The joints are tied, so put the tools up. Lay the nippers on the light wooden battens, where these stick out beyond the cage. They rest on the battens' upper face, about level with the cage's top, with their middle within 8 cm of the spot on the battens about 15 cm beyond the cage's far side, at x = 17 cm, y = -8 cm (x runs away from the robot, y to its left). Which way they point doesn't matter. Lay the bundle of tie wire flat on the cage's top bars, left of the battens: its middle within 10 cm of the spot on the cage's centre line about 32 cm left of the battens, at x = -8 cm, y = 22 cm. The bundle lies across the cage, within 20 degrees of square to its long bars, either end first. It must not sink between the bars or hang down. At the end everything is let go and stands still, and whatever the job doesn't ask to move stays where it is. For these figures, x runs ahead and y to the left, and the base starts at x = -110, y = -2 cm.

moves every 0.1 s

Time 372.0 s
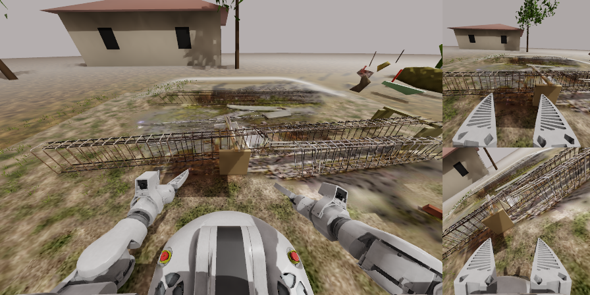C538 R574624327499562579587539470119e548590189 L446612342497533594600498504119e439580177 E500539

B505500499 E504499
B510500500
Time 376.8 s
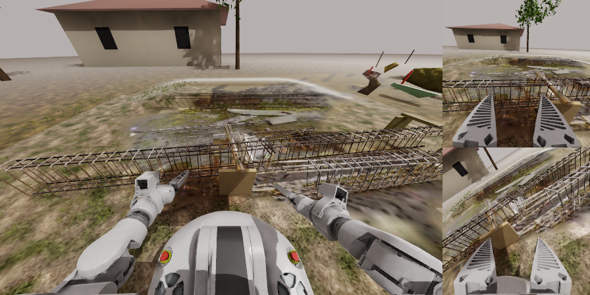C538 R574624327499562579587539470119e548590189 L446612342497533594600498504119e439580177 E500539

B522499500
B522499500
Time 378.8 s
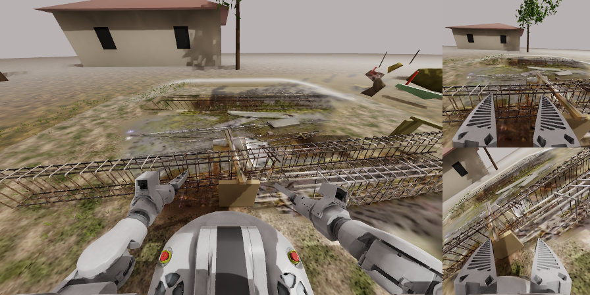C538 R574624327499562579587539470119e548590189 L446612342497533594600498504119e439580177 E500539

B522499500
B523499500
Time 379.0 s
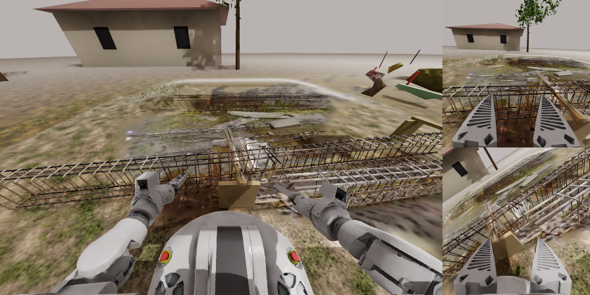C538 R574624327499562579587539470119e548590189 L446612342497533594600498504119e439580177 E500539

B523499500
B523499500
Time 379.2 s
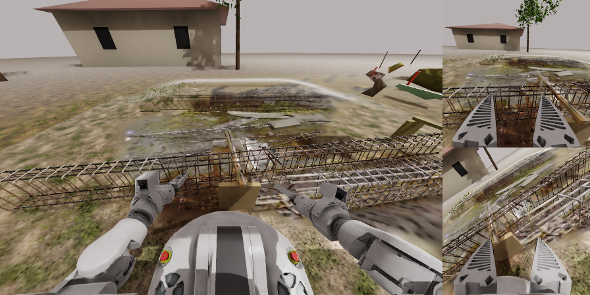C538 R574624327499562579587539470119e548590189 L446612342497533594600498504119e439580177 E500539

B523499500
B523499500
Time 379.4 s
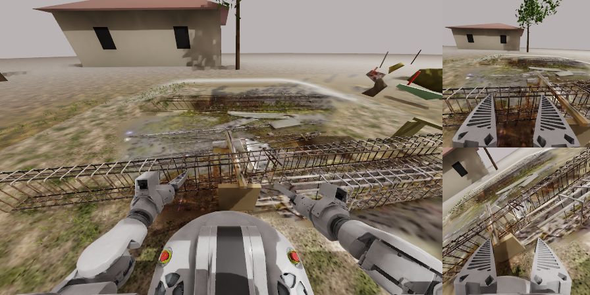C538 R574624327499562579587539470119e548590189 L446612342497533594600498504119e439580177 E500539

B522499500
B522499500
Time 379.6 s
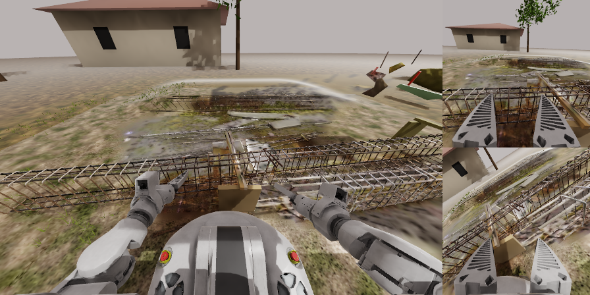C538 R574624327499562579587539470119e548590189 L446612342497533594600498504119e439580177 E500539

B522499500
B522499500
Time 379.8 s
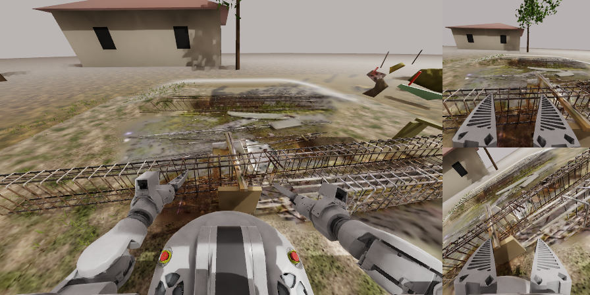C538 R574624327499562579587539470119e548590189 L446612342497533594600498504119e439580177 E500539

B523499500
B523499500
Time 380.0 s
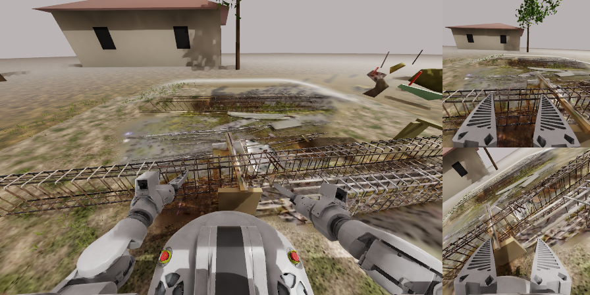C538 R574624327499562579587539470119e548590189 L446612342497533594600498504119e439580177 E500539

B523499500
B523499500
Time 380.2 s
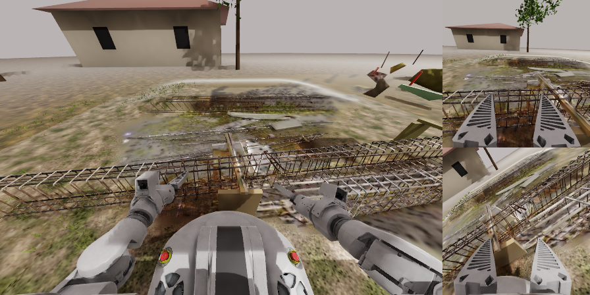C538 R574624327499562579587539470119e548590189 L446612342497533594600498504119e439580177 E500539

B523499500
B522499500
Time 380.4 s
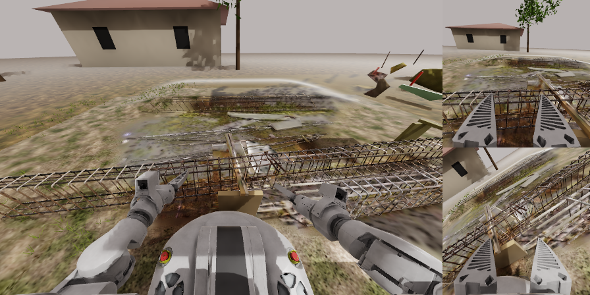C538 R574624327499562579587539470119e548590189 L446612342497533594600498504119e439580177 E500539

B522499500
B522499500
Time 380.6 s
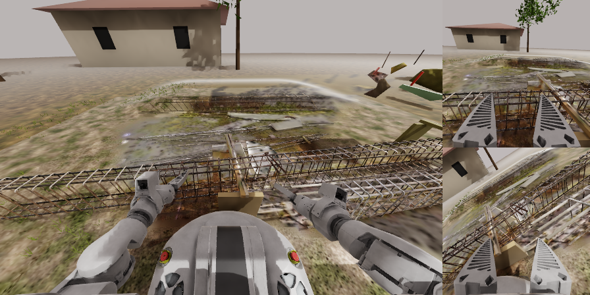C538 R574624327499562579587539470119e548590189 L446612342497533594600498504119e439580177 E500539

B522499500
B523499500
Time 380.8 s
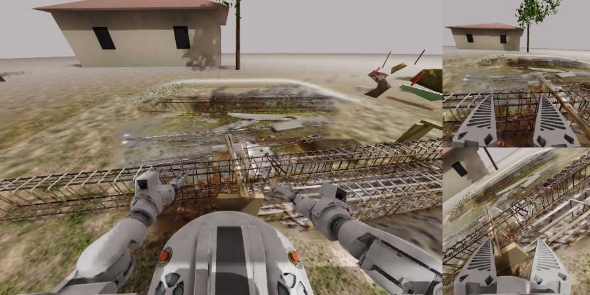C538 R574624327499562579587539470119e548590189 L446612342497533594600498504119e439580177 E500539

B518499500
B513499500
